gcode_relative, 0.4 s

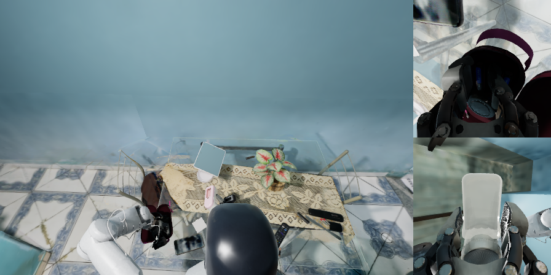R 449 40 267, 57 55 61, 0 74 -67, 58. L 360 316 19, -4 -43 -90, -28 87 -40, 20. Camera -49 47 1281, 68 1 -74, -1 -100 -3

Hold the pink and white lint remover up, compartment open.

T1 G91 G1 X0.0 Y0.0 Z0.0 A0.0 B0.0 C0.0 S16.9
T2 G91 G1 X0.5 Y-1.3 Z-4.0 A0.0 B0.0 C0.0 S19.2
